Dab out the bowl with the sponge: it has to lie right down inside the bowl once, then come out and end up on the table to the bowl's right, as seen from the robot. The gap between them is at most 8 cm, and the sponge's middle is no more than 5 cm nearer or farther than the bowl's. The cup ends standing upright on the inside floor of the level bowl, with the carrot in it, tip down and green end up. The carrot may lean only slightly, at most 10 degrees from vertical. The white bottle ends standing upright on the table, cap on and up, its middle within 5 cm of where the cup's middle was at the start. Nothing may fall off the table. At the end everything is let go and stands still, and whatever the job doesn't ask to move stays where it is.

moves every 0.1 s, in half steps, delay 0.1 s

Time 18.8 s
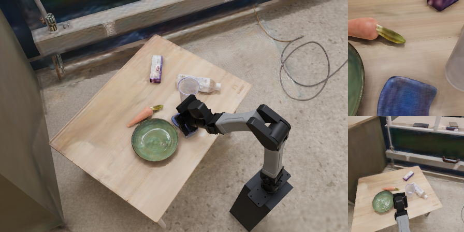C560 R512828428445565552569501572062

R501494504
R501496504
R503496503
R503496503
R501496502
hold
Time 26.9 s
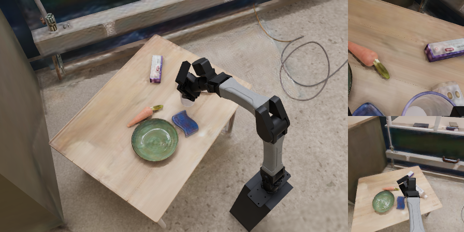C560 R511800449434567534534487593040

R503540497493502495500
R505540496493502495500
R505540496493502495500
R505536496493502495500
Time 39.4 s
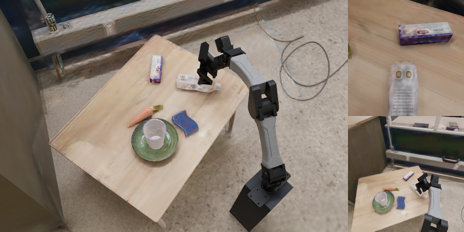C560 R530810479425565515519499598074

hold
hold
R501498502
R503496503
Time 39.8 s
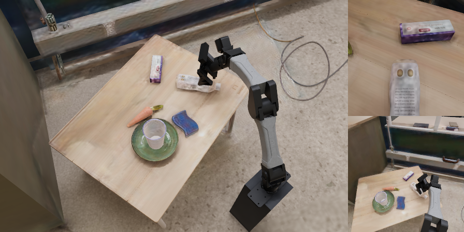C560 R530811478426565514519501598074

R501496504
R501496504
R501496504
R501496504
R501496504
R501496504
R501496504
R501496504
R498502504
R497508505
R489526506
R482542507
R478552508
R475558505
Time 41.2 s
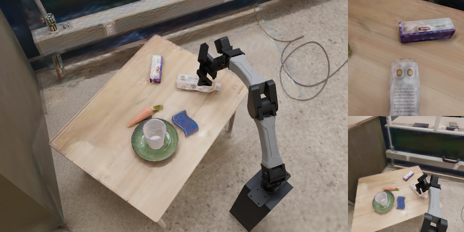C560 R529813478426565514520502598074

R480554504
R485548507
R489540509
R492536509
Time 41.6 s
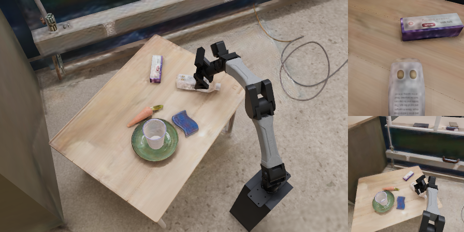C560 R526819478425565513519503598074

R494532505
R493532504
R493534501
R493536501
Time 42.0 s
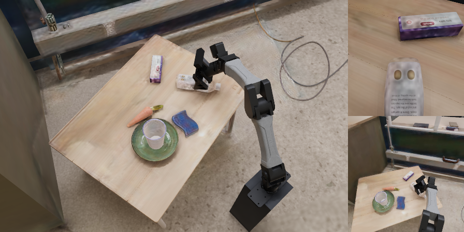C560 R525821479425565514519502598074

R493540501
R496534501
R497528500
R497522500
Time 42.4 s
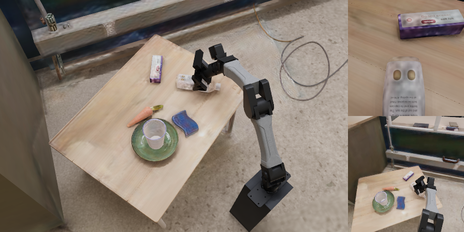C560 R524824479425565514519502598074

R497520500
R499520498
R499520498
R499516498
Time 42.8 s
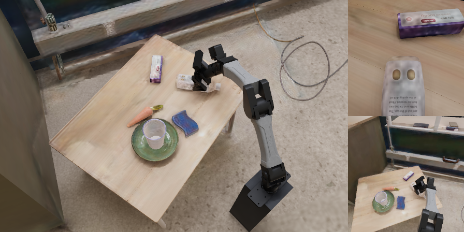C560 R524826479425565514520501598074

R498506501
R498500504
hold
hold
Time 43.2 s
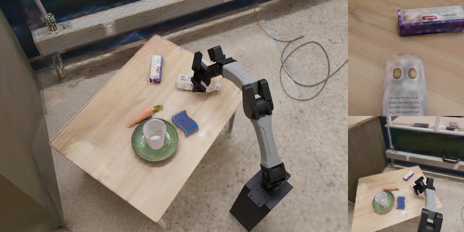C560 R524826479426565515520500598074

hold
hold
hold
R502500499498498501460
R502500499498498501460
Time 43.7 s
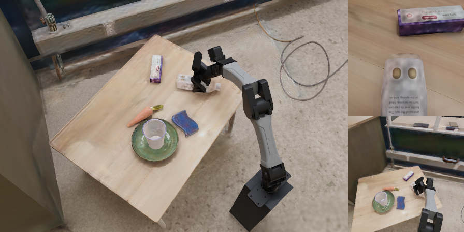C560 R524826479426565515520500598067

R502498499498498501469
R502498499498498501480
R502500499498498501480
R500500497498498501480
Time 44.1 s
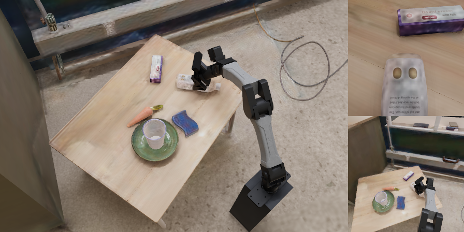C560 R524826479426565515520500598050

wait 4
R497484497
R499468498
R502454499513488487490
R503440500527478476490
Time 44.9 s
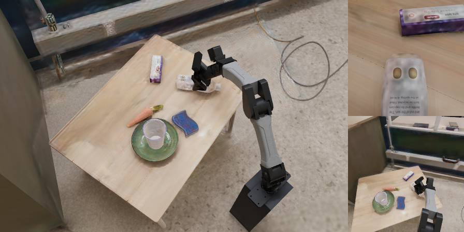C560 R524825478426566512518502598050

R508434501538468458490
R510434497544460443490
R512436490546456433490
R521446485544456428490
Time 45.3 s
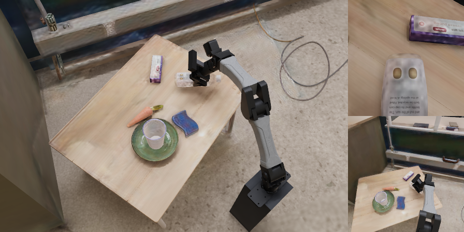C560 R523816479434574513501484599050

R533460478542458422490
R542466478539462419490
R542462481541462417490
R538452487544462418490
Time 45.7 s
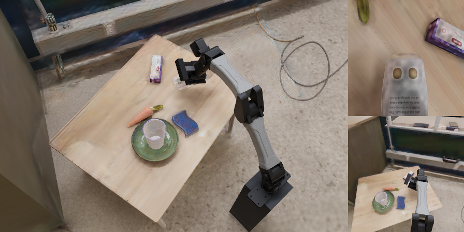C560 R522809474461590517467469589050

R534444488545462419490
R531438487546462418490
R526430484548464419490
R522422482549464421490
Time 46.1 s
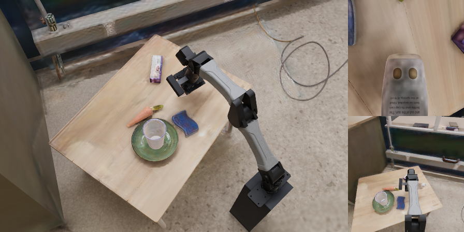C560 R522806470490596528437473573050

R516422472548468419490
R509412464549468421490
R504416471549472431490
R504434473547476438490
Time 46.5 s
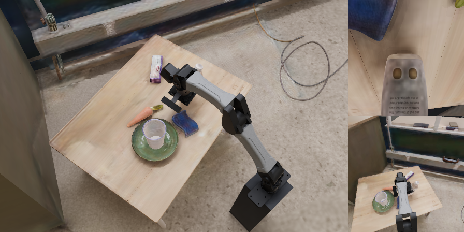C560 R520807463517590539418491557050

R509446492538488461490
R509452511534494482490
R508446522528500500490
R510444525525502505490
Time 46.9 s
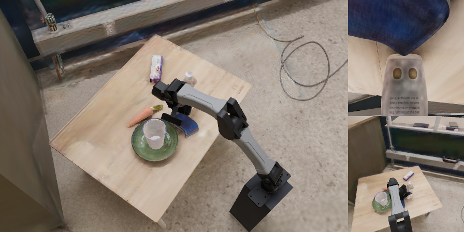C560 R520808458533579551412507547050

R505444519520502509490
R506446516519502510490
R506446516518502509490
R506444516516502510490
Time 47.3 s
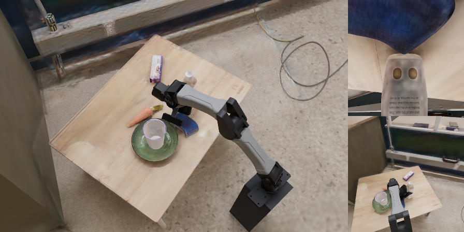C560 R520808459533578552412506547050

R504446515516502510490
R505450512515502509490
R504464507509502505490
R500486503
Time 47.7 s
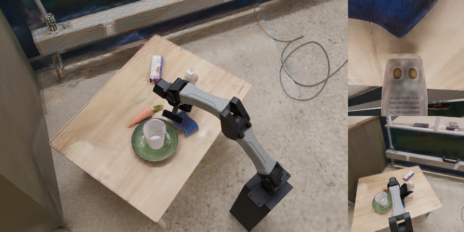C560 R520802460531576557412500548050

R500506500
R499510498
R497510500
R497510500
R499510498
R499510498
R499510498
R498510501
R500510500
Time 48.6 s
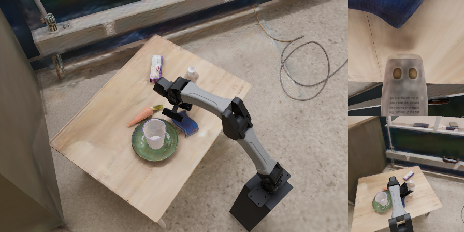C560 R520800461530576558412498548050

R500512500
R503516497
R503514497
R503508497
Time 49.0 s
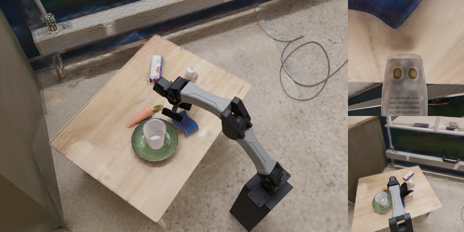C560 R520800461530576558412498548050

R502502499
R502502499
hold
hold
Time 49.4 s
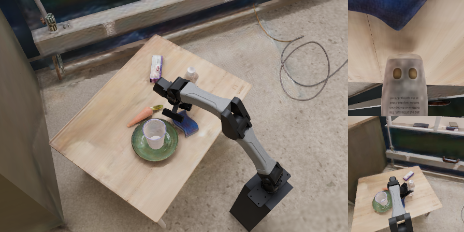C560 R520801461531576558412499548050

hold
R500506500
R500512500
R500522500501500502490
R498534501503500503490
R498540501
R495532504505500506490
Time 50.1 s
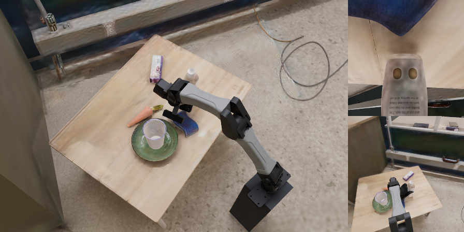C560 R521805460532576556412502548050

R492524506506500508490
R491522508506500508490
R492514506506500508490
R494510505505500506490
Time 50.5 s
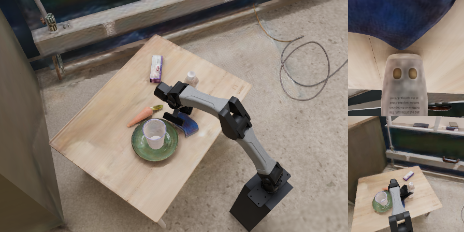C560 R521808460532576557412501548050

R495506504504500505490
R497506503
R497506503
R497506503
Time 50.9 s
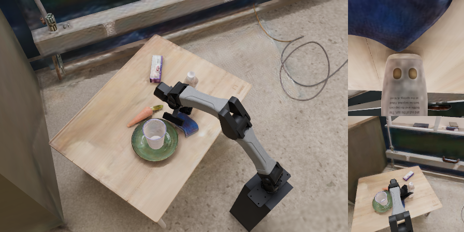C560 R521808461531576558412500548050

R498504501503500503524
R498506501503500503524
R499506498500500503522
hold
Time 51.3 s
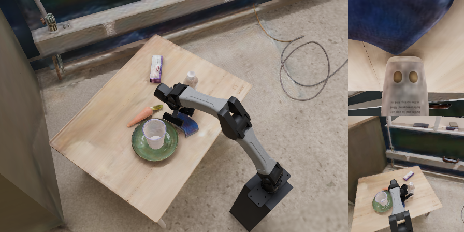C560 R521810461531575559412499548075

R497492500
R497492500
R499492498
R499492498
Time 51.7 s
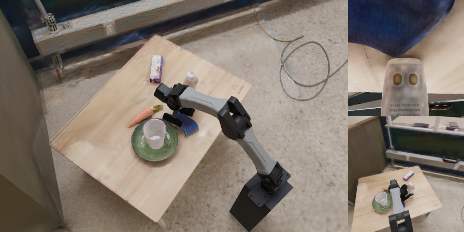C560 R521810461531575558412499548074

R500492500
R500476500
R499462498
R500424497
R502390496
R500364487496500511500
